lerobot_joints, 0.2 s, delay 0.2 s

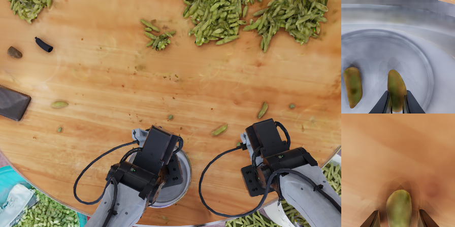R joints 18 98 51 -43 0 0, 256 -136 13, 0 -1 -100, 31 -95 1, 32. L joints -24 90 48 -34 4 -38, 270 90 40, 19 -15 -97, 22 -96 19, 13. Camera 192 28 836, 26 6 -96, 2 -100 -6
{"right_j1.pos": 18.1, "right_j2.pos": 98.5, "right_j3.pos": 51.1, "right_j4.pos": -42.8, "right_j5.pos": 0.3, "right_j6.pos": 0.2, "right_grip.pos": 32, "left_j1.pos": -23.6, "left_j2.pos": 90.3, "left_j3.pos": 47.8, "left_j4.pos": -33.8, "left_j5.pos": 3.7, "left_j6.pos": -37.5, "left_grip.pos": 13}

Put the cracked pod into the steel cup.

{"right_j1.pos": 18.0, "right_j2.pos": 98.6, "right_j3.pos": 51.1, "right_j4.pos": -42.6, "right_j5.pos": 0.2, "right_j6.pos": 0.1, "right_grip.pos": 27, "left_j1.pos": -23.6, "left_j2.pos": 89.9, "left_j3.pos": 48.4, "left_j4.pos": -34.8, "left_j5.pos": 3.7, "left_j6.pos": -37.8, "left_grip.pos": 33}
